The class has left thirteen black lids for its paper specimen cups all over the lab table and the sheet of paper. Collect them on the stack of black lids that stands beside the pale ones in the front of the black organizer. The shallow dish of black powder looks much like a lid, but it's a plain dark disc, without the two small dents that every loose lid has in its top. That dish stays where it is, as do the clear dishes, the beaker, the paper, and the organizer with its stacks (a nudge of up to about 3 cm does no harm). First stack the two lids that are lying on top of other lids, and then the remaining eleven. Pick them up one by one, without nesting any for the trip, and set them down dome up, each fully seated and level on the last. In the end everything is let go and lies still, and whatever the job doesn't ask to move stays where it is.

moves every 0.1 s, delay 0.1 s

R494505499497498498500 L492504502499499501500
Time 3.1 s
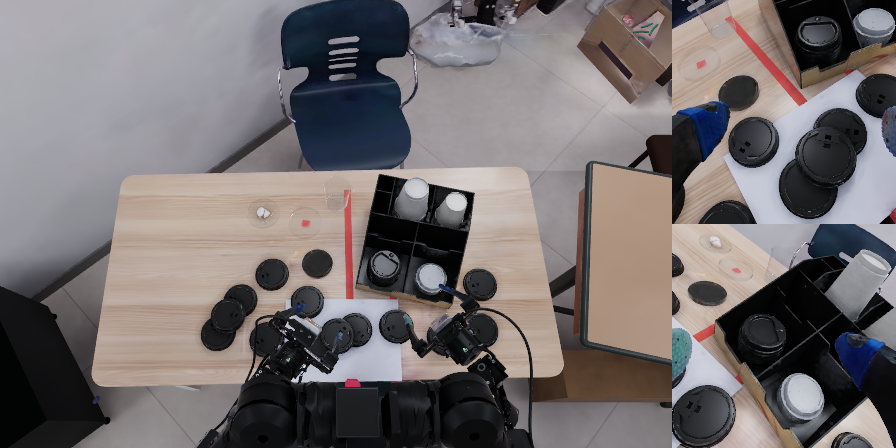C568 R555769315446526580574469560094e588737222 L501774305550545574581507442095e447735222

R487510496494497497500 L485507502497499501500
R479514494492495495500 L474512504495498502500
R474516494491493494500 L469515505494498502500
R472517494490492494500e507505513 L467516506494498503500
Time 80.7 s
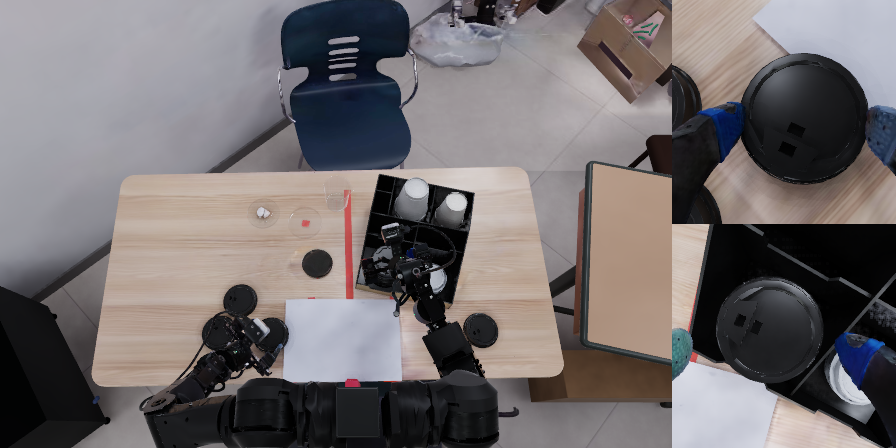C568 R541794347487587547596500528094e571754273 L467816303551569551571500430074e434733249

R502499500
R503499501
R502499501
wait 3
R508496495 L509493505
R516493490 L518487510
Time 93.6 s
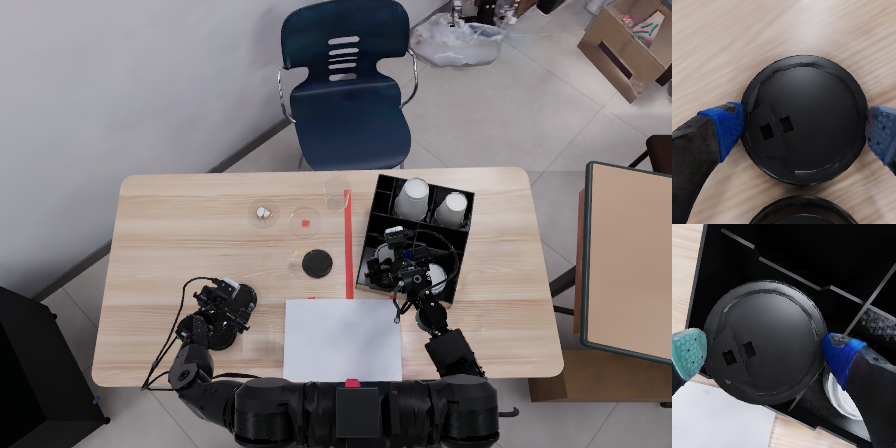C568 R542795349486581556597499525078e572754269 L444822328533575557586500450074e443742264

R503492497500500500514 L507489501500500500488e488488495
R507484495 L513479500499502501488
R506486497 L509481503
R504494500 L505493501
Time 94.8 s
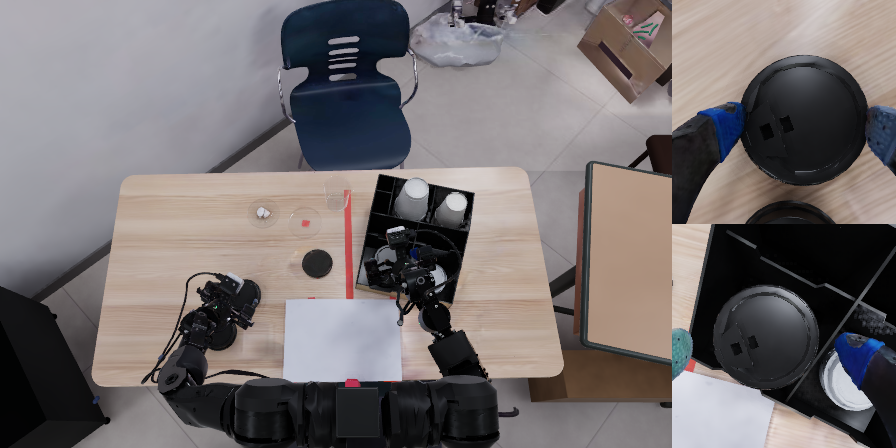C568 R543792348486582556597499526094e574754268 L448815329534574558586500450074e439738261

R516495490501501500500 L521487503
R522496488502504500500 L530484505501503499490
R522498486502506501500 L532483507501503499490
R523499486503507500500 L532484507501502499490
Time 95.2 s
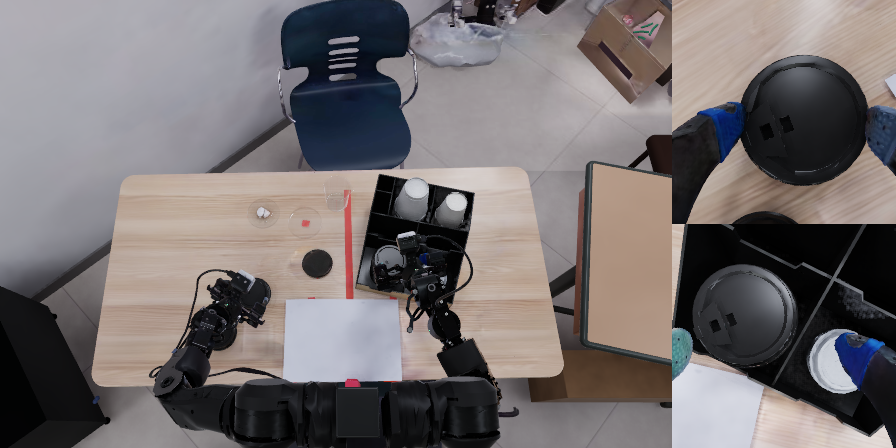C568 R549791344487581557597499523094e578754263 L456812330534575557586500448074e437737260

R523499487503507500500 L533484507501503499490
R522501487503506500500 L532485506
R523501487503506500500 L533485507501502499490
R523502486503507500500 L535485507
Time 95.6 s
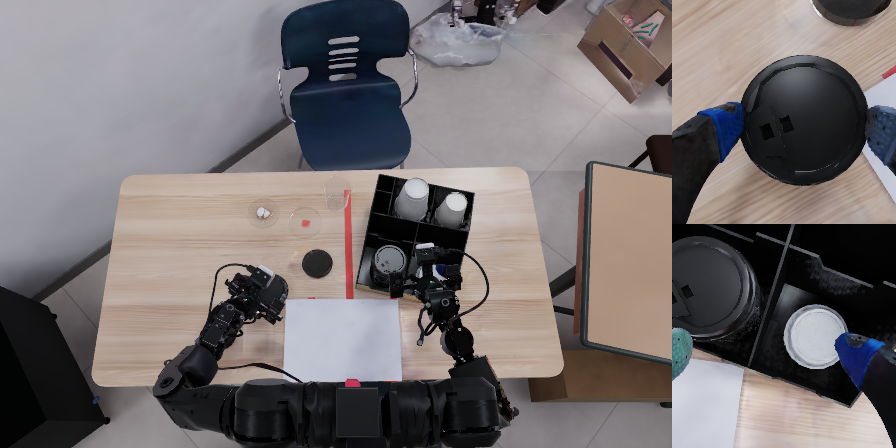C568 R559791338493579561599499513094e582753255 L468807331535576555584500446074e437737260

R524501486503507500500 L536484509502503499490
R523502486503506500500 L536484508501503499490
R524502486503507500500 L535485508501503499490
R523502486502507500500 L536486506501503499490
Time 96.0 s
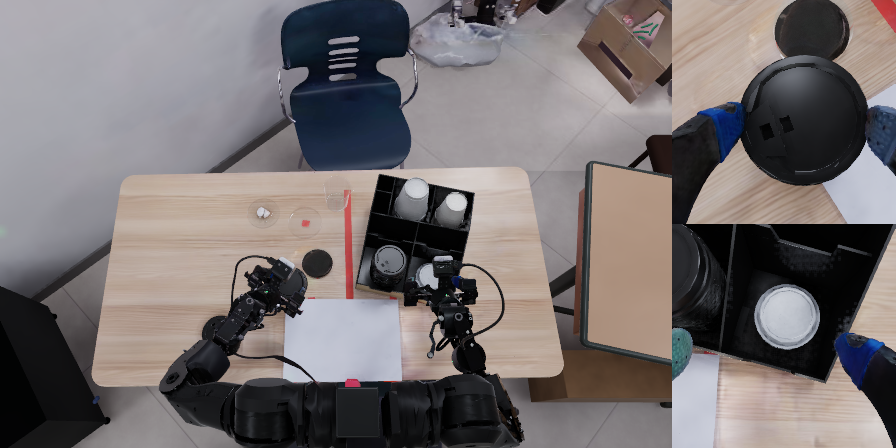C568 R568792333498576565600499504094e585751246 L481802335536576554583500444074e440739262

R523502486502507500500 L535486506501503499490
R524501487503507500500 L535485507501503499490
R524502486503507500500 L535486507
R522502487503506500500 L535486507501503499490e517512510
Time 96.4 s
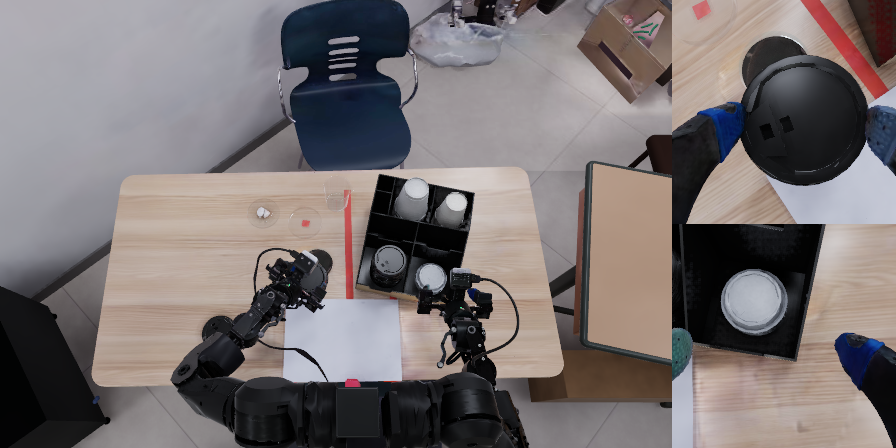C568 R578792327504574567600500494094e586748239 L494797337538576553582500442074e444742267

R520502487502505500500 L535486506501503499490
R515501491502504499500 L534485507501502499490
R511501494501503499500 L533484508
R505500497 L535485507501503499490
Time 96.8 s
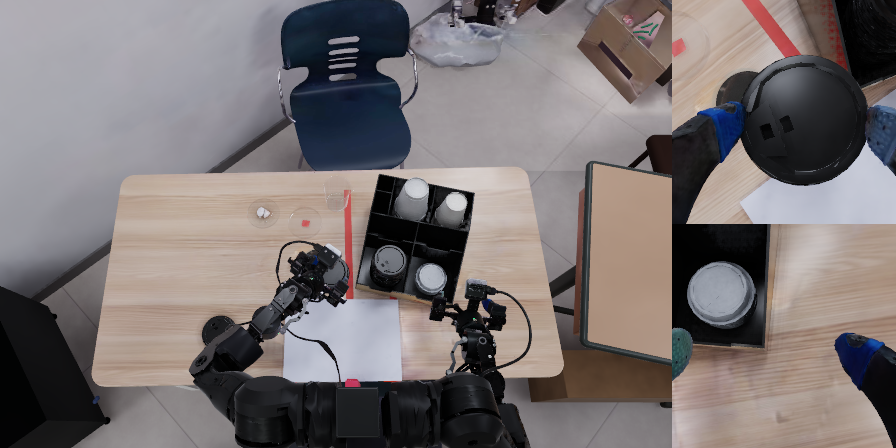C568 R586793323510572568599499486094e587746233 L507792339540576552580500440074e451746272

R502500499 L535486506501503499490
L532487507
L526491505501502500490
L520493504
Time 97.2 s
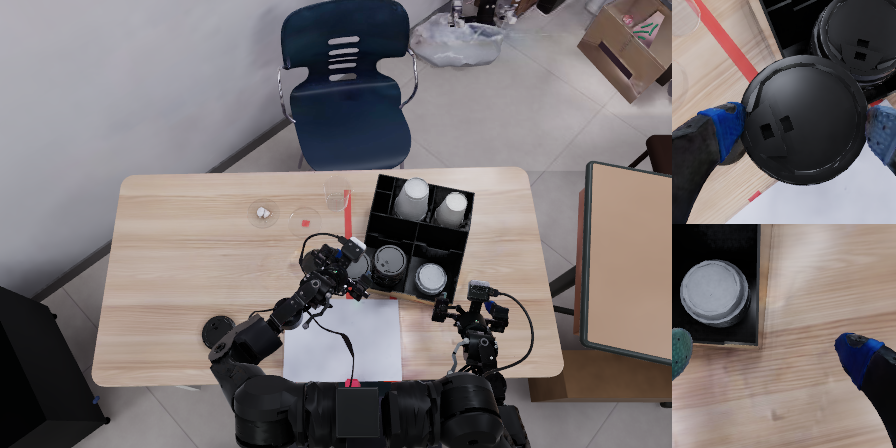C568 R587793322511573568599499485094e587746233 L521787341543574552578499437074e458748278

L516497504
L515498504500501500490
L513499503
L510499503
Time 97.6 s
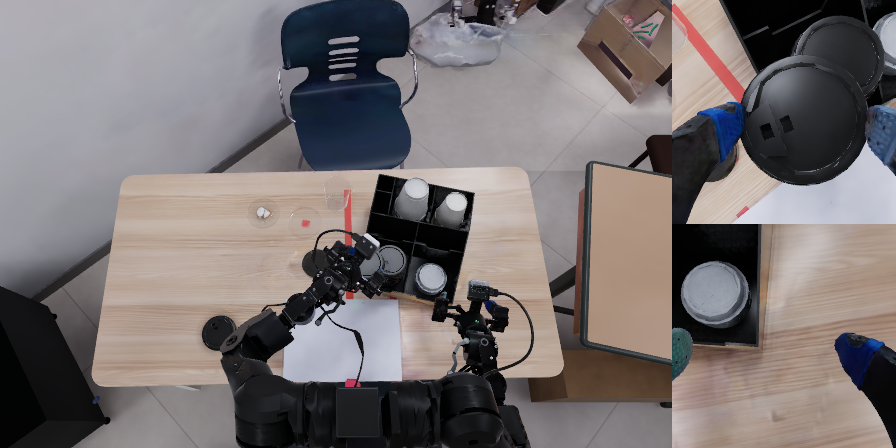C568 R587793322511572568599499485094e587746233 L528785343544574551577499436074e463749281

L509500502
L506499502
L503502502
L503505502500501501490
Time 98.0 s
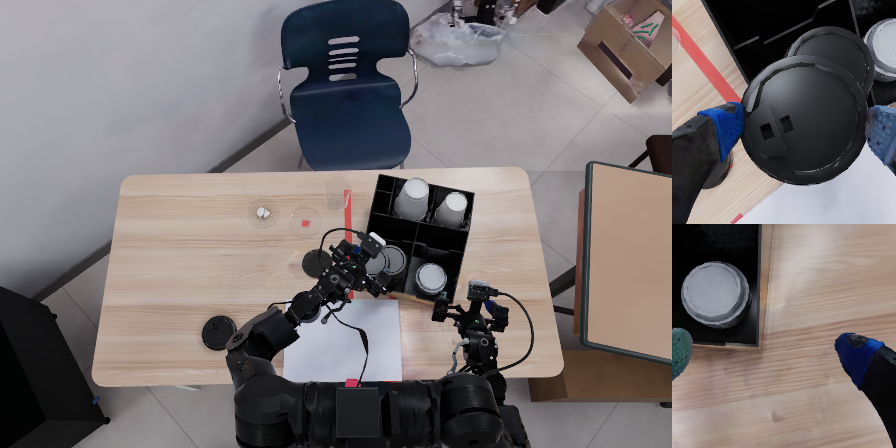C568 R587793322511572568599499486094e587746233 L530785343544574551577499436074e466749282

L504507501
L504504501
L503501501
L502500501
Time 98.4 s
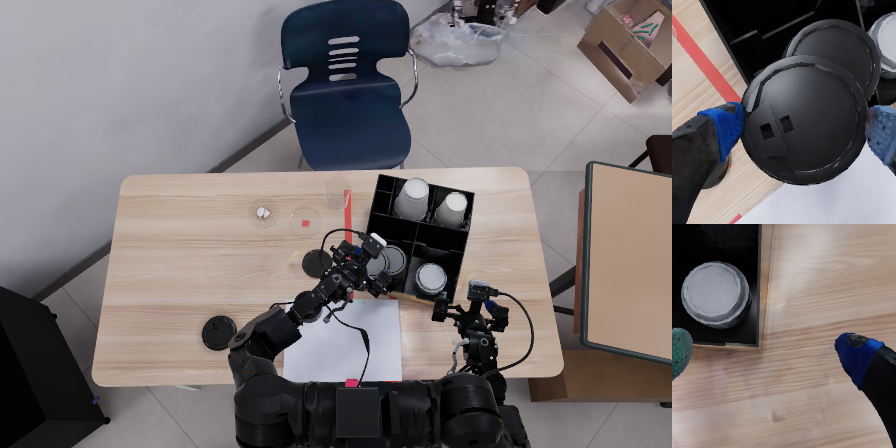C568 R587793322511572568599499486094e587746233 L530788343543576550577499436074e467749282

L503499501
L503499501
L502499501
hold
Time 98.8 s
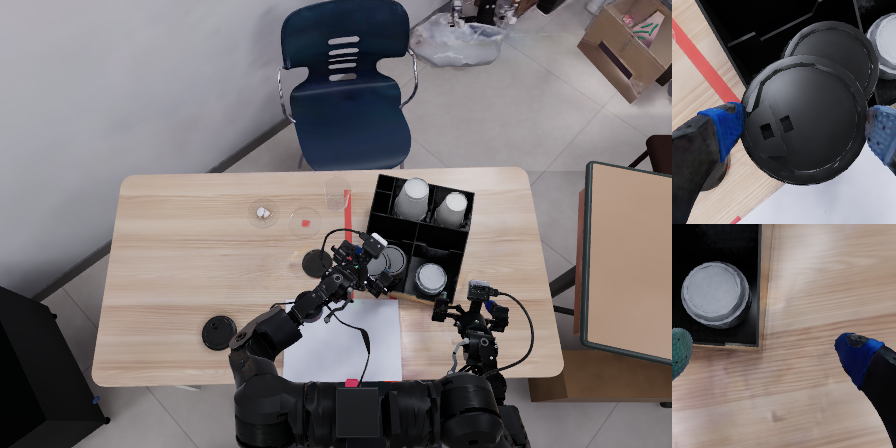C568 R587793322511572568599499486094e587746233 L531788343543575550576499435074e467749282

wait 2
L506500502
L511500504
L518499507
L520500509
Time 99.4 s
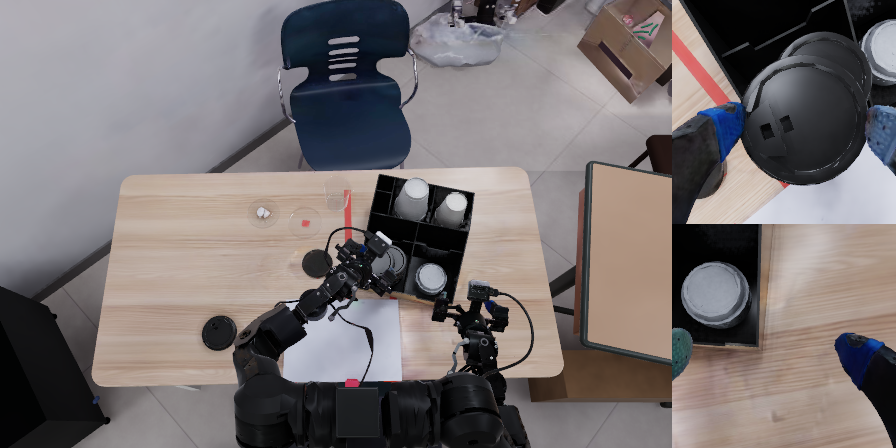C568 R587793322511572568599499486094e587746233 L535788345543575550576499435074e470749284

L519502508
L516505508
L509508505
L504509503
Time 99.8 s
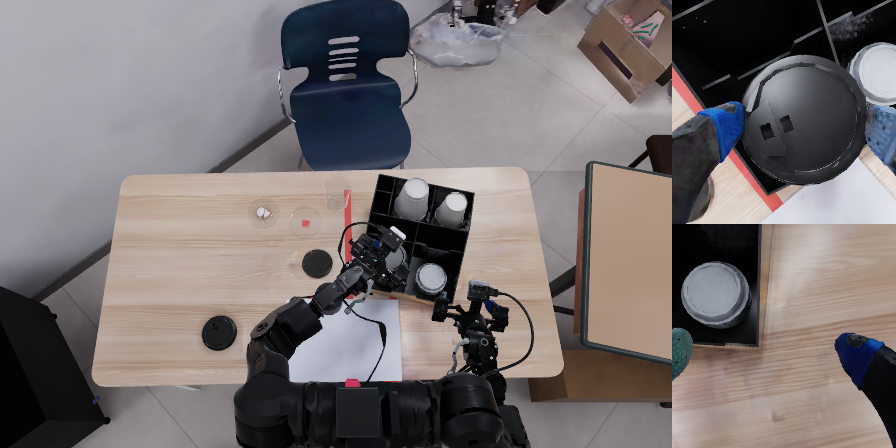C568 R587793322511572568599499485094e587746233 L542788348544575550576499435074e477748287

L500512501
L500512500
L500510499
L500509499e498498503
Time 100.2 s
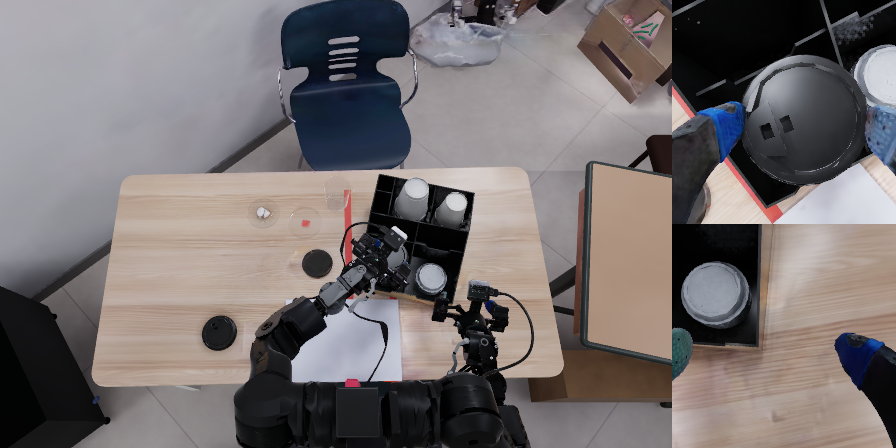C568 R587793322511572568599499485094e587746233 L543792349543575551576500435074e479748287

L500506499e497497504
L497506500
L496501502501499500520
L497502500500499500520
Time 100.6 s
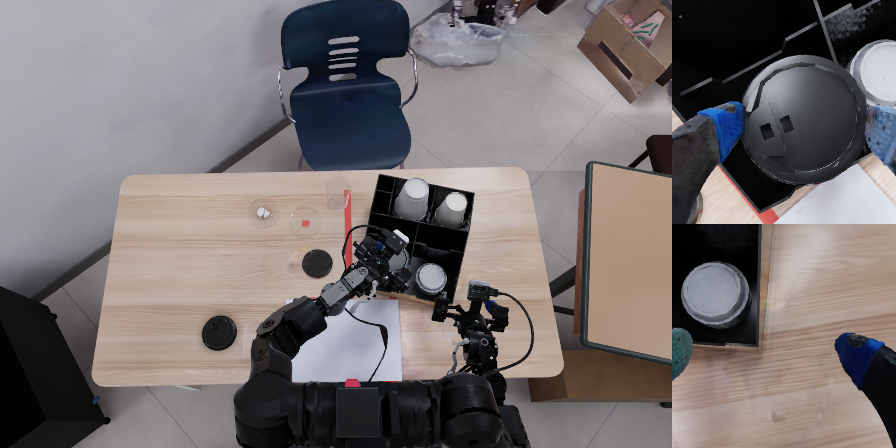C568 R587793322511572568599499485094e587746233 L544794348544575550575500434077e479747288

L490492498500499500514
L484483496
L476487493
L473493491
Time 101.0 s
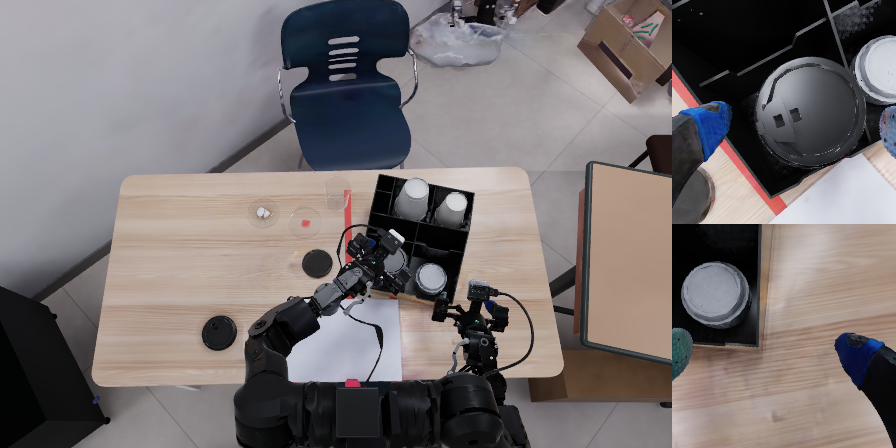C568 R587793322511572568599499485094e587746233 L541791348544574551575501434093e476747288

L468501489
L467504487
L467504487499498500500
L467505487
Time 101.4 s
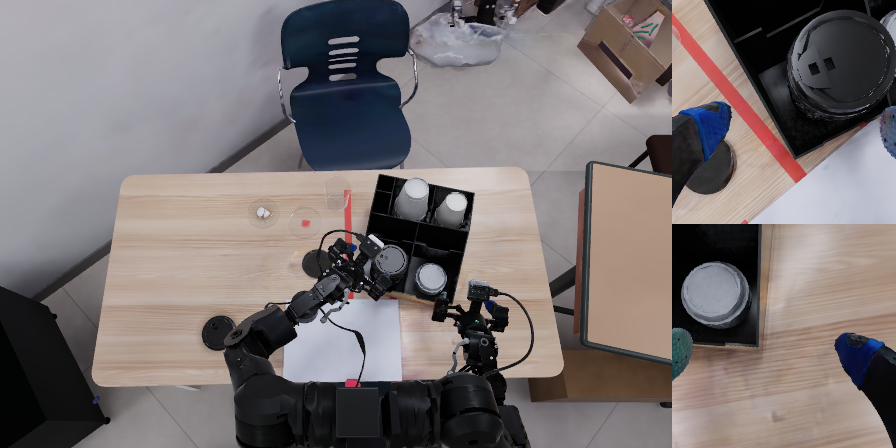C568 R587793322511572568599499486094e587746233 L528790343543575551576501435093e463747282

L469504488499498499500
L468505489499497500500
L468505488
L467505487500498499500
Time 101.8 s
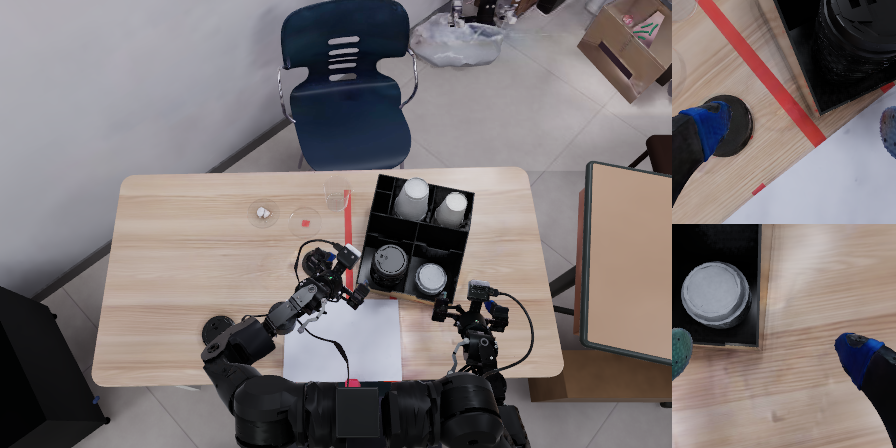C568 R587793322511572568599499486094e587746233 L515792338541575552577501436093e453746275

L466505488500497499500
L467505488
L468505488500498500500
L467505488
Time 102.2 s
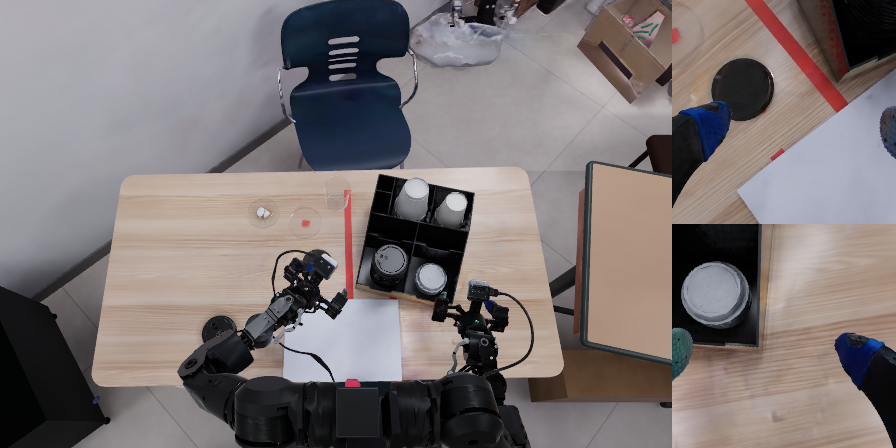C568 R587793322511572568599499486094e587746233 L502794333541574553579501438093e444742268

L466506487499498500500
L466505488499497500500
L466505488499497501500
L467505488
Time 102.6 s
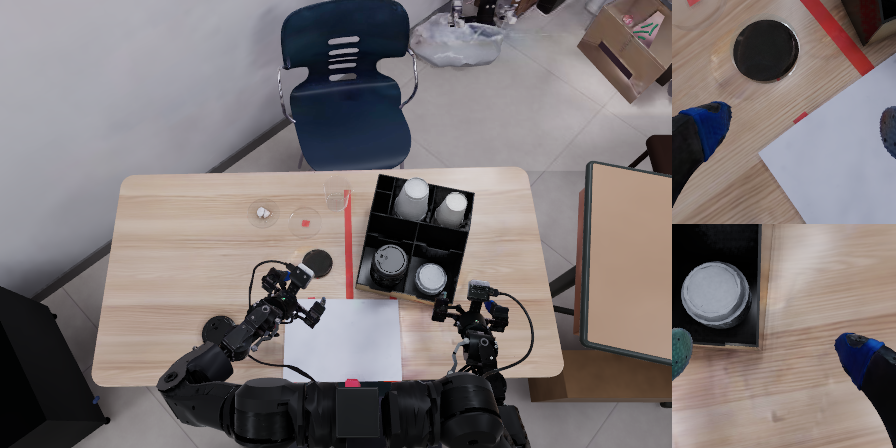C568 R587793322511572568599499485094e587746233 L489797328540575554580500440093e437736261

L467505488500498500500
L466506488
L464507488499497501500
L464506489499497501500
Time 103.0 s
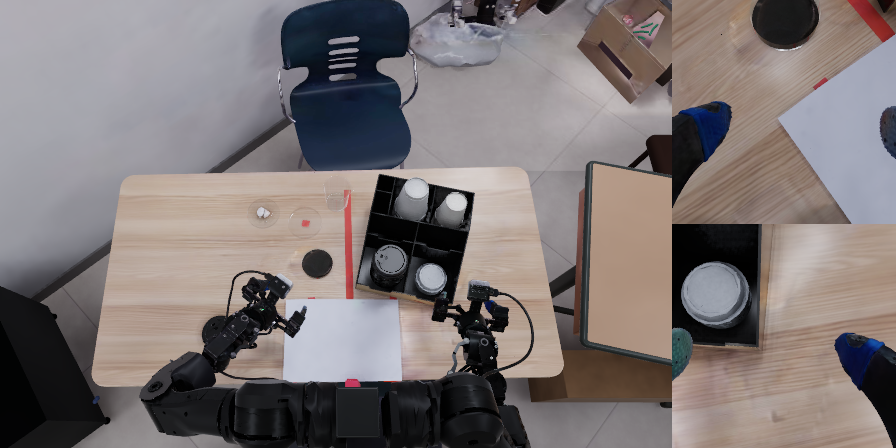C568 R587793322511572568599499485094e587746233 L478798323540574554581499441093e433730256

L465506488500497501500
L464506488500497502500
L464507487499497501500
L464506488
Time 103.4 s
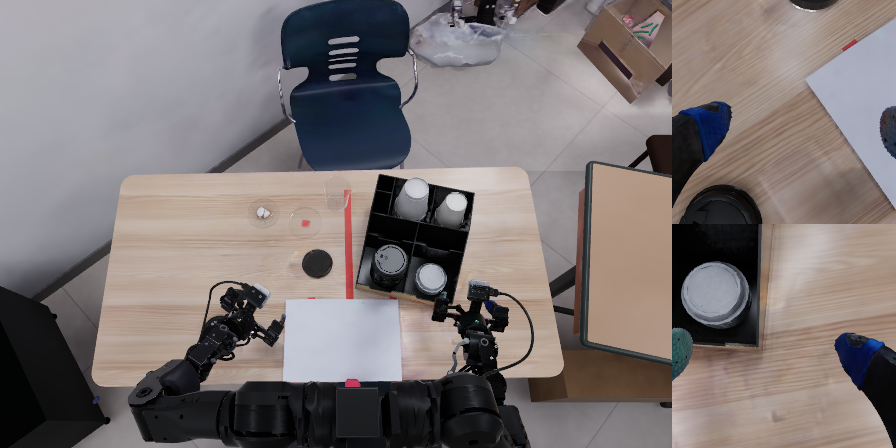C568 R587793322511572568599499486094e587746233 L465801318539574556582500443093e430724253

L463507488499498502500
L464507488499497502500
L466507487499497501500
L469506487
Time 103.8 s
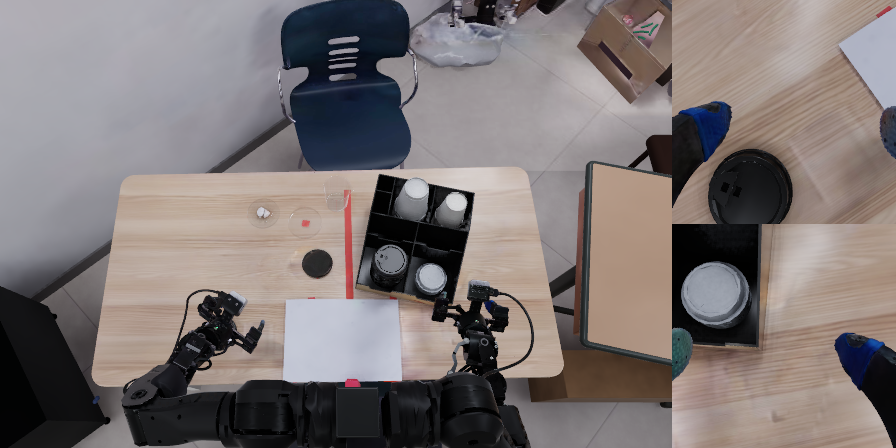C568 R587793322511572568599499486094e587746233 L452803314537573557584500446093e429721252

L475505490
L480504493
L483503493499499501500
L485503493
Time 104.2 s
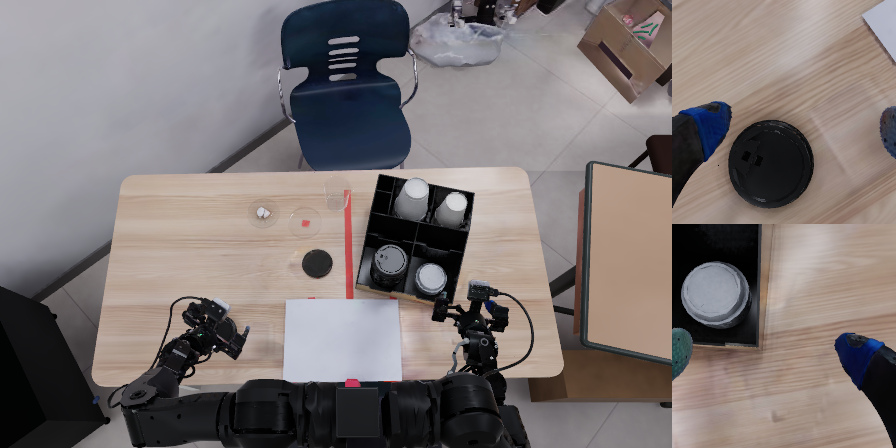C568 R587793322511572568599499486094e587746233 L444804311536574557585499447093e429720252

L488503494
L490502495
L491502496500499501500
L492502495
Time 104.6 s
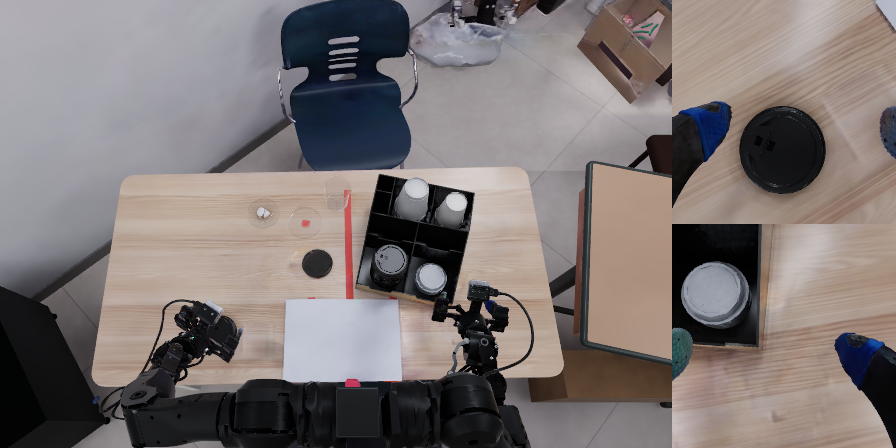C568 R587793322511572568599499486094e587746233 L440805310535574558585500448093e429720251

L491502495
L492502495
L495502497
L498502497
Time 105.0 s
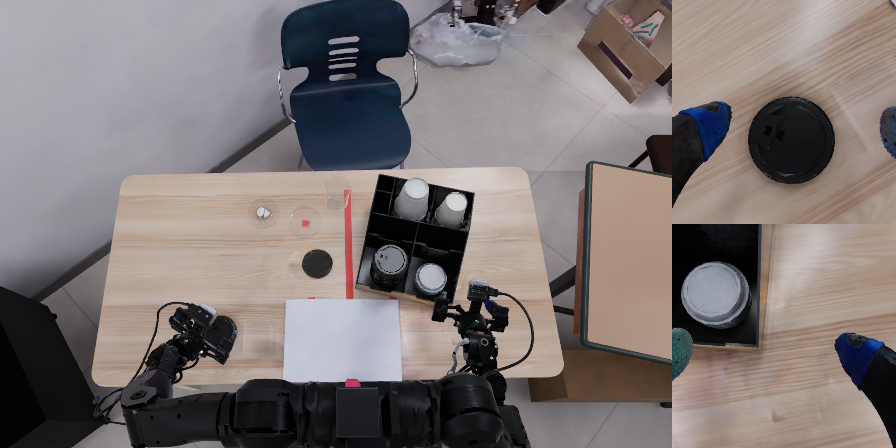C568 R587793322511572568599499486094e587746233 L437805309534574558585501448093e429720251

L500501498
hold
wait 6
L496508499500499500500
L493516497
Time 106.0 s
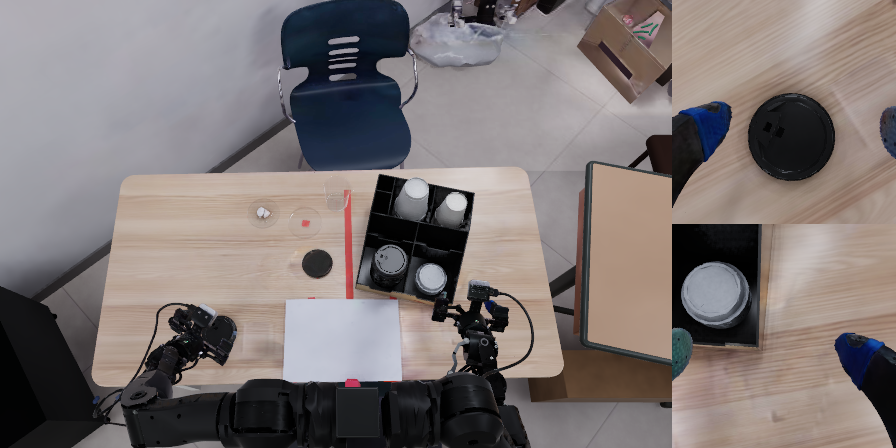C568 R587793322511572568599499486094e587746233 L436806308534574557586500448093e429721251

L493522497499498500500
L492523500
L494520502501498500500
L496517501
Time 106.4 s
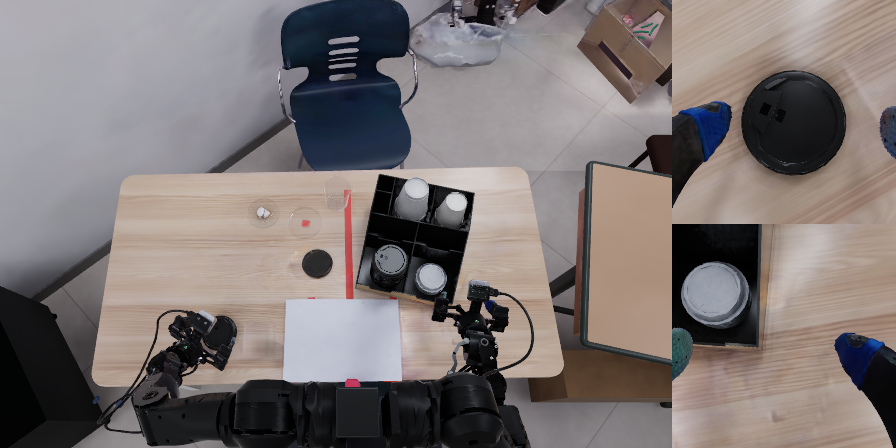C568 R587793322511572568599499486094e587746233 L434815306534575557586499450093e432729252

L498514501
L499512502
L499509502
L499506502
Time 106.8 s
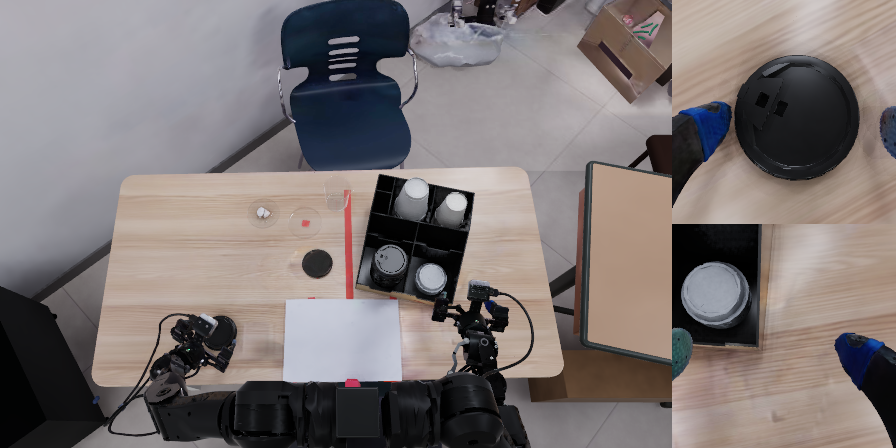C568 R587793322511572568599499486094e587746233 L434821305533575557587499450093e436735254

L499503502501500500468
L501501502501500500468
L501500502500500500481
L501499502500500500487
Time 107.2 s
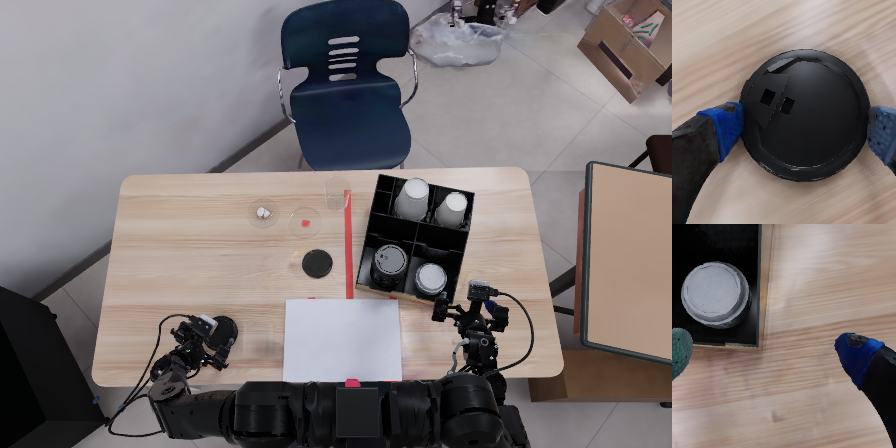C568 R587793322511572568599499486094e587746233 L433822305533575557587500451075e437737255

L506487504501500500488
L512477506500500500488
L508481505
L505492503
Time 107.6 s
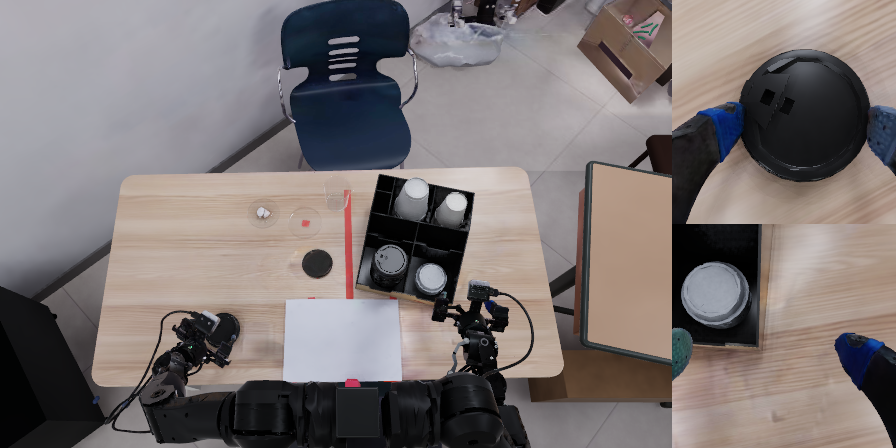C568 R587793322511572568599499486094e587746233 L436817307533575557587500450075e434732253

L501500500
L500500501
L499499502
L499499502
L500499502
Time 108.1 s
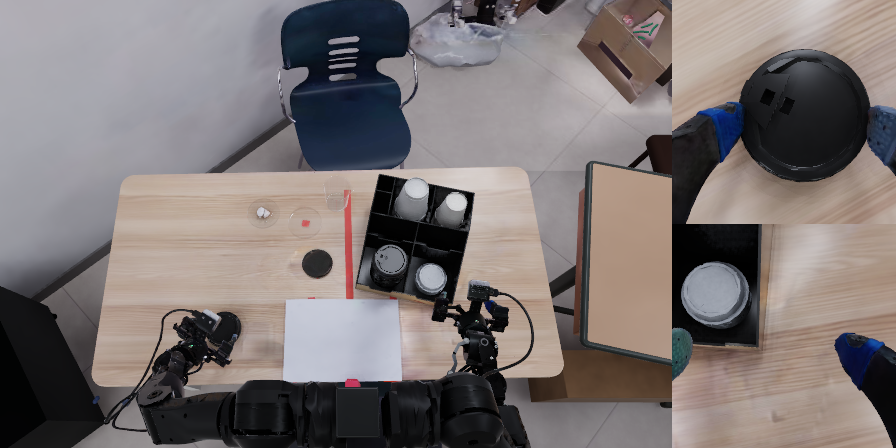C568 R587793322511572568599499486094e587746233 L436816307533575557587500450075e433730252

hold
hold
L510493504
L521487508
L530484511
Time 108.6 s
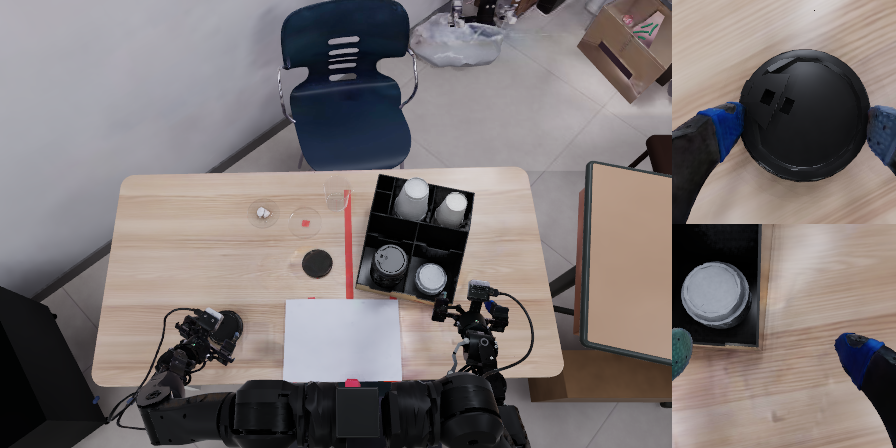C568 R587793322511572568599499486094e587746233 L439815308532575558587500451075e432729252

L533486511
L534487510
L533487511
L533487512
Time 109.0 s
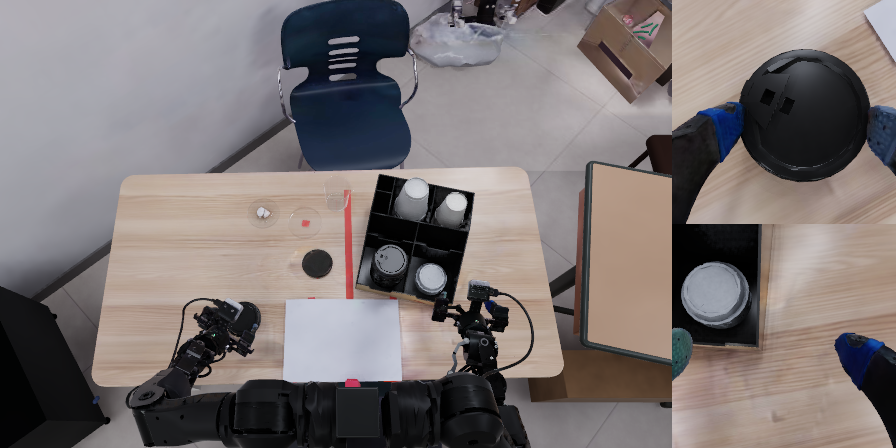C568 R587793322511572568599499486094e587746233 L451810313532575557587500451075e431726252

L534487512
L534486514
L535486514
L536486513
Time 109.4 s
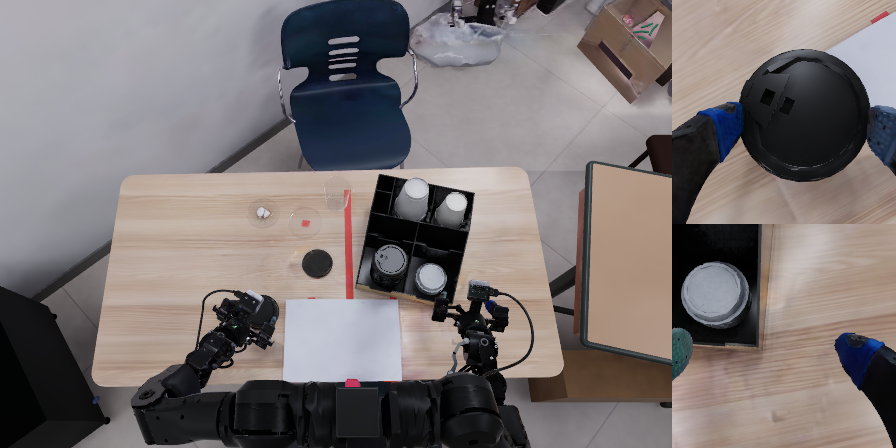C568 R587793322511572568599499486094e587746233 L463806317532576557587500451075e431727253

L535486513
L535486514
L535487514
L535487513
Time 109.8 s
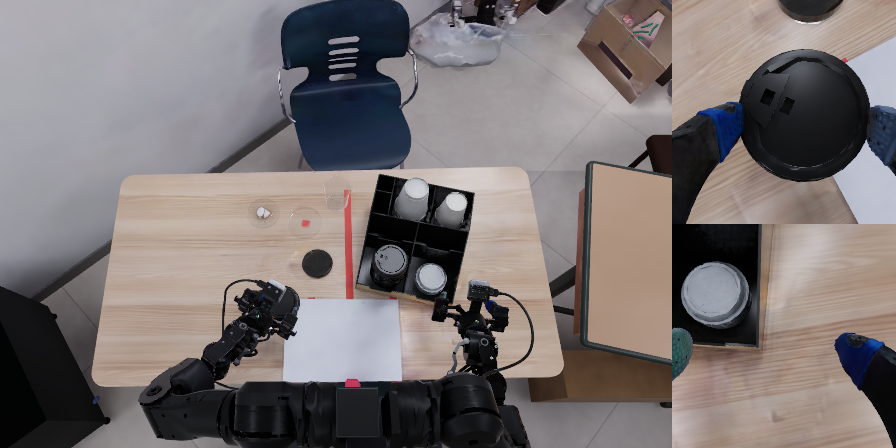C568 R587793322511572568599499486094e587746233 L476801322532576557587500451075e434731255

L535487512e513519507
L535487512e515520509
L535486513
L534486514
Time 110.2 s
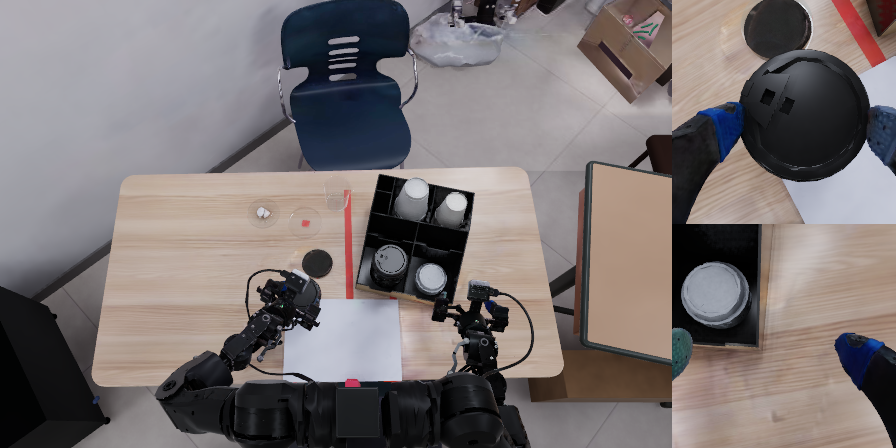C568 R587793322511572568599499486094e587746233 L489797327532576557587500451075e439739259

L535487513
L535489511
L534488511
L534488511
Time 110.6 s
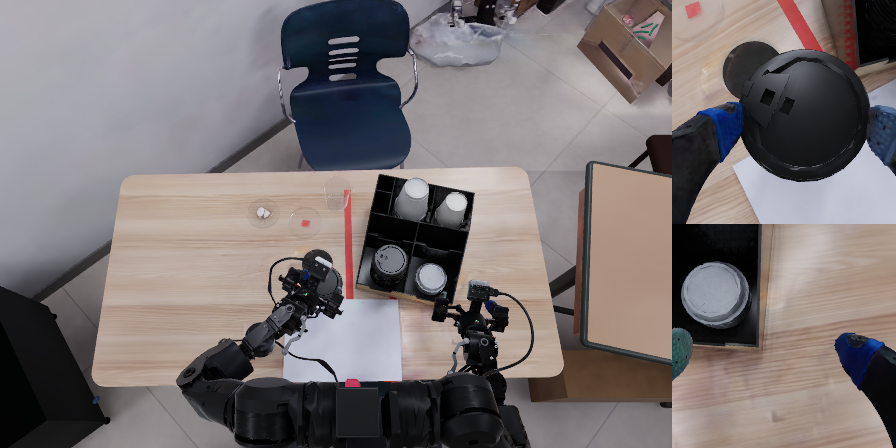C568 R587793322511572568599499486094e587746233 L502792332533575558587499451075e446745266

L534488512
L533489512
L532490512
L531491511
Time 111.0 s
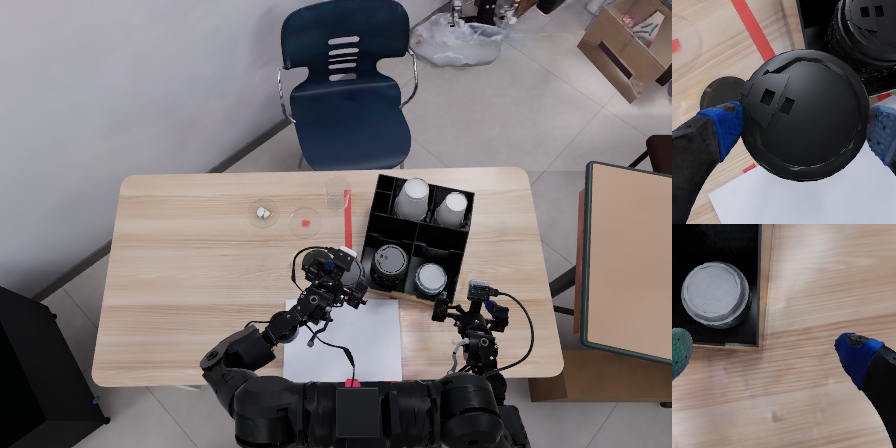C568 R587793322511572568599499486094e587746233 L516787337533575558587499451075e455748274

L527493510
L520496507e521505507
L516499506e519506503
L514499506
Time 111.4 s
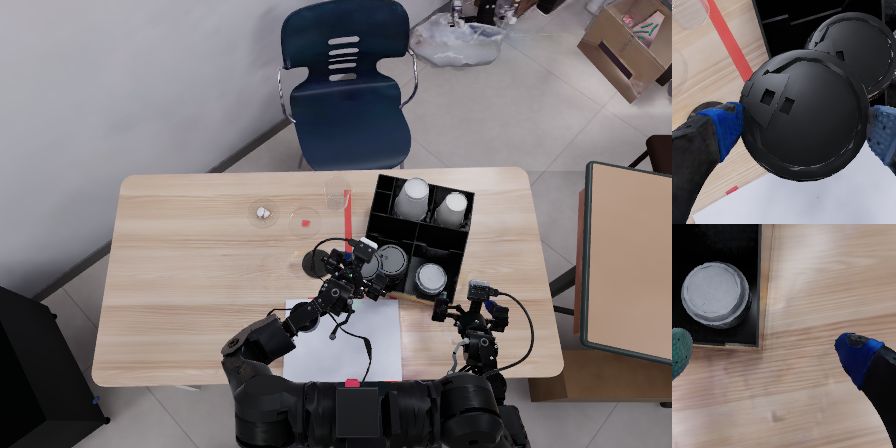C568 R587793322511572568599499486094e587746233 L526784341533574558587500451075e464750279

L512501504
L509500504
L509499504
L505500503
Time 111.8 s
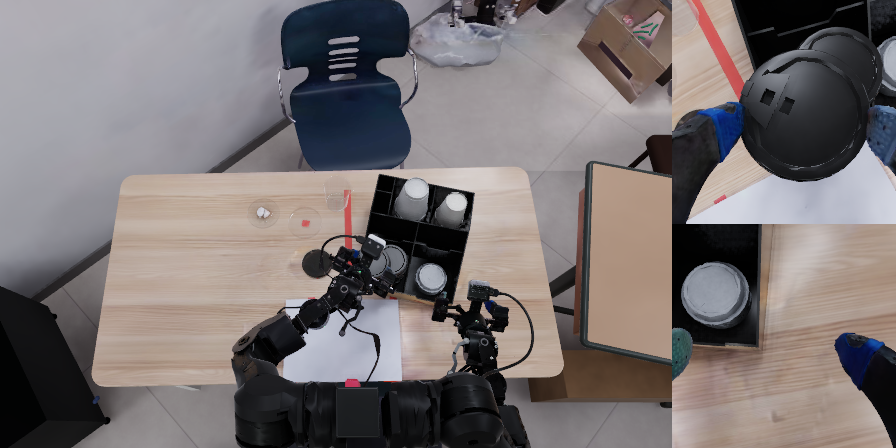C568 R587793322511572568599499486094e587746233 L530784342533575558587498451075e469751280

L504503501
L503506501
L505507501
L504506501
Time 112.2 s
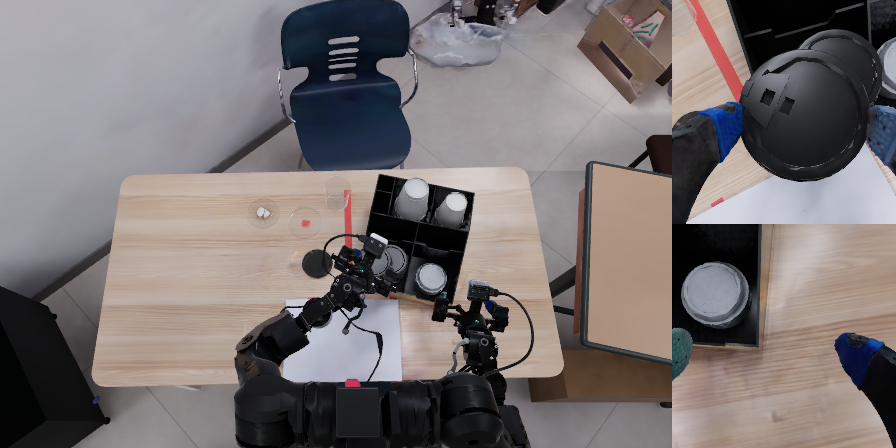C568 R587793322511572568599499486094e587746233 L531785343533575557588499452075e470751281

L504503500
L503501500e504503497
L502500499e503503497
L502501499
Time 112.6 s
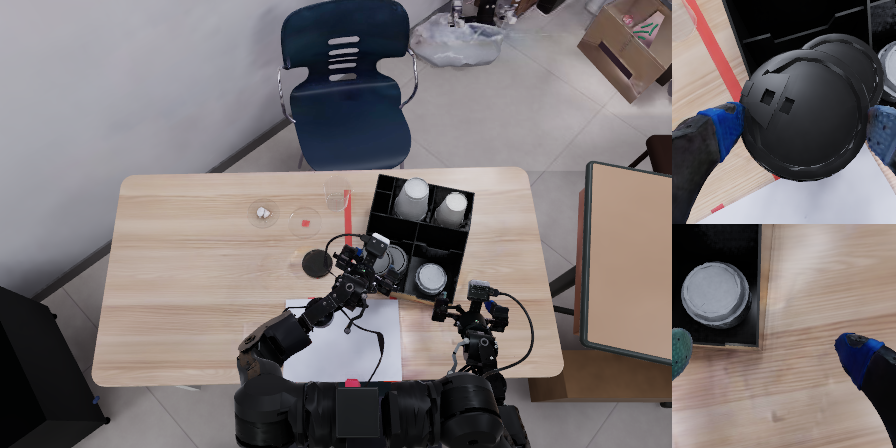C568 R587793322511572568599499486094e587746233 L532786344533574558587500451075e471751281

hold
hold
hold
hold
hold
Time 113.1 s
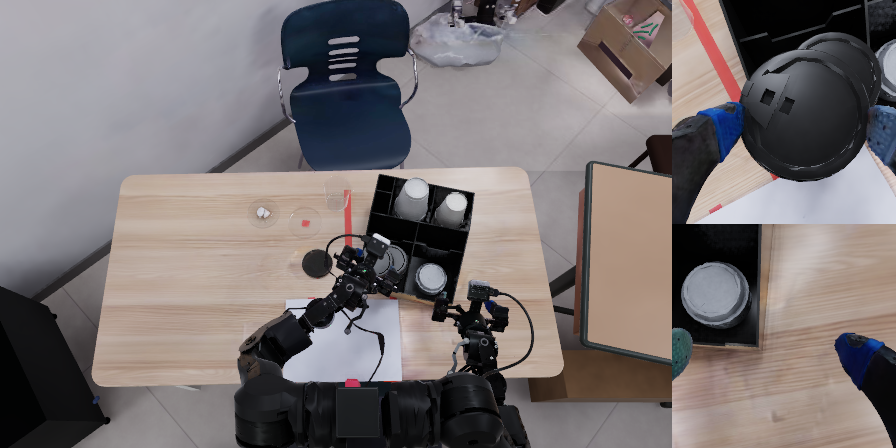C568 R587793322511572568599499486094e587746233 L532786343533574558587500451075e472751281

hold
L507500503
L515500507
L521503508
L522503511
L516508507
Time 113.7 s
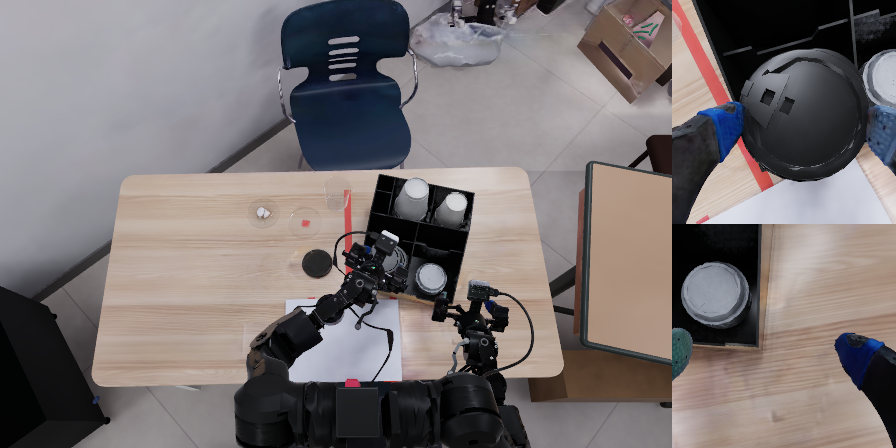C568 R587793322511572568599499486094e587746233 L538787346533575557587499451075e477751282

L509511504
L502513502
L500512500
L500510499e497498503
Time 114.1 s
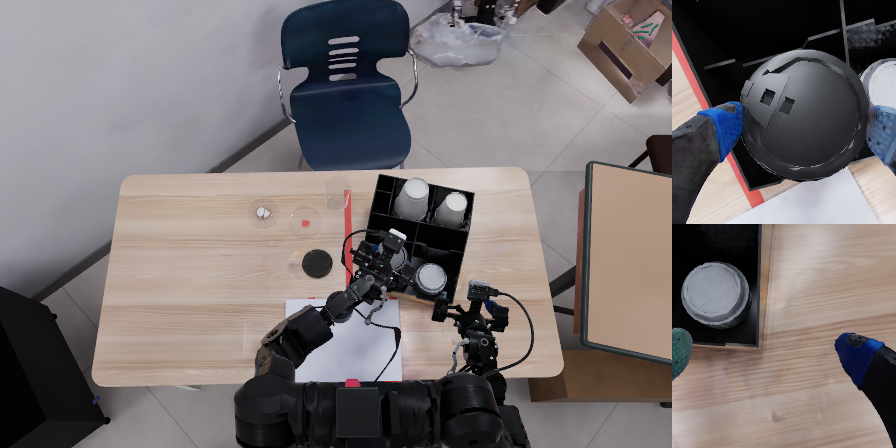C568 R587793322511572568599499486094e587746233 L542791348533575558587499451075e482751284

L500508499e497497504
L498506500
L496504502
L497503501500500501520
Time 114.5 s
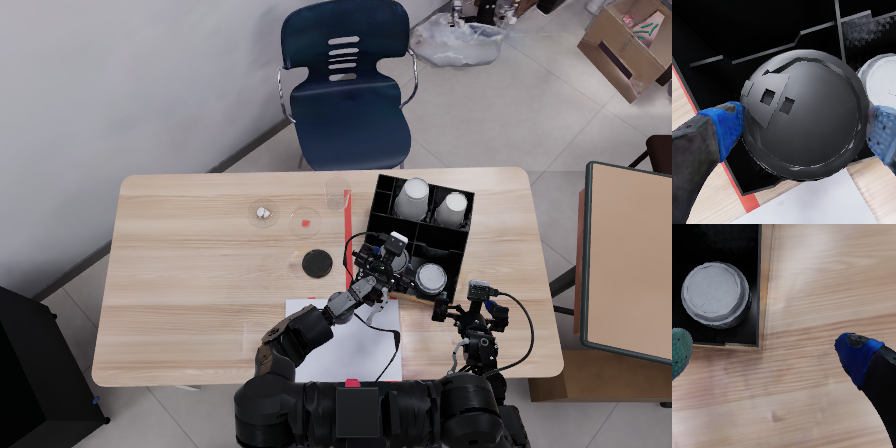C568 R587793322511572568599499486094e587746233 L543793347534575557587499450075e482750284

L498502500500500501520
L493491498502501499513
L489481496503503498500
L483483492506505496500e466500495
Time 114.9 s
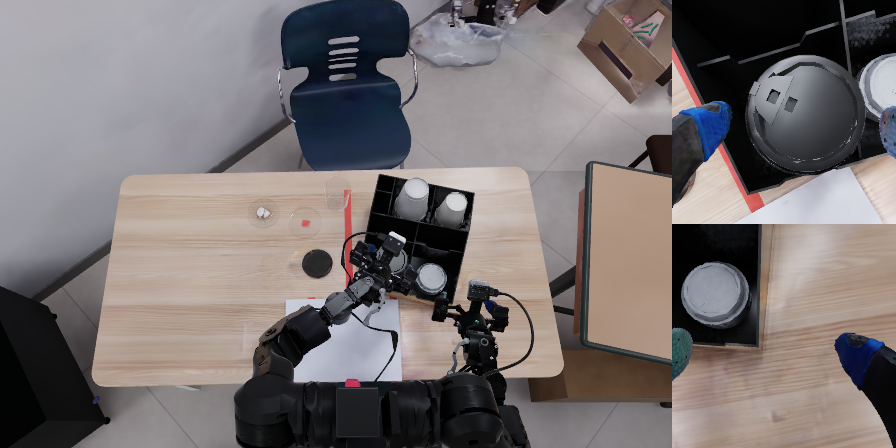C568 R587793322511572568599499486094e587746233 L541791347535573558586500449092e479750284

L480488488508508494500
L475497485509509494500
L479499485507508494500
L484499488505506495500
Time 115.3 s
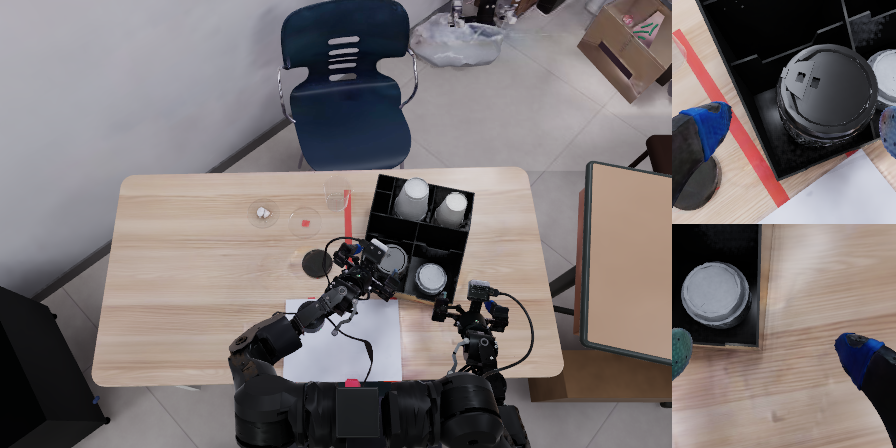C568 R587793322511572568599499486094e587746233 L533787343546563562580500440092e465750279

L487497492505504496500
L488499493504504496500
L489501493503503497500
L489501496502502498500
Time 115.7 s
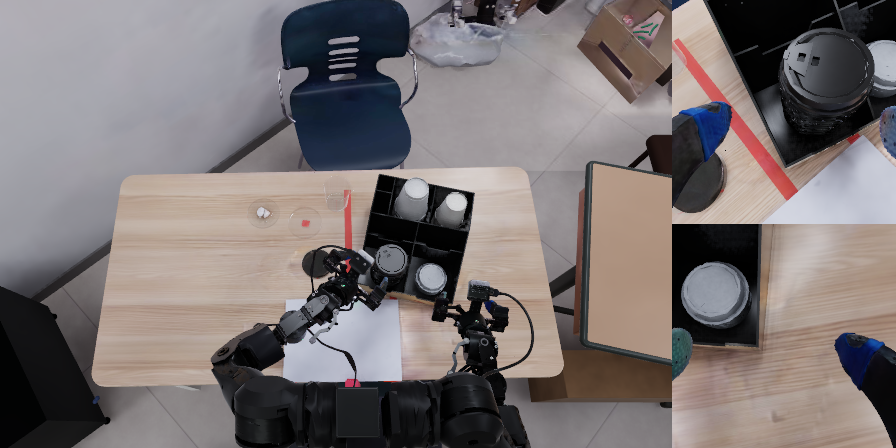C568 R587793322511572568599499486094e587746233 L528786340554556563576500435092e458750274

L493500496502502498500
L492499497502502498500
L492500496502502498500
L491500497502501498500
